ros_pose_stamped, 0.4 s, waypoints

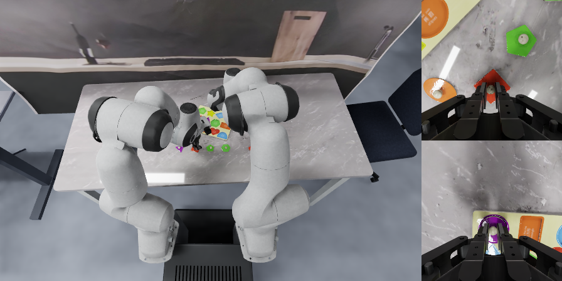R 582 -132 33, 0 -1 -100, -96 29 0, 12. L 393 63 24, 0 0 -100, -87 -49 0, 12. Camera -198 -43 1121, 49 2 -87, -1 -100 -2
right_pose: {position: {x: 0.5821, y: -0.1319, z: 0.0326}, orientation: {x: 0.598, y: -0.802, z: 0.002, w: 0.003}}
right_gripper: {position: 0.0117}
left_pose: {position: {x: 0.3931, y: 0.0633, z: 0.0241}, orientation: {x: 0.863, y: -0.505, z: -0.002, w: 0.001}}
left_gripper: {position: 0.0118}

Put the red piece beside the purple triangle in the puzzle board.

right_pose: {position: {x: 0.5823, y: -0.1304, z: 0.0256}, orientation: {x: 0.595, y: -0.804, z: -0.001, w: 0.002}}
right_gripper: {position: 0.0000}
left_pose: {position: {x: 0.3930, y: 0.0635, z: 0.0249}, orientation: {x: 0.864, y: -0.503, z: -0.001, w: 0.001}}
left_gripper: {position: 0.0000}
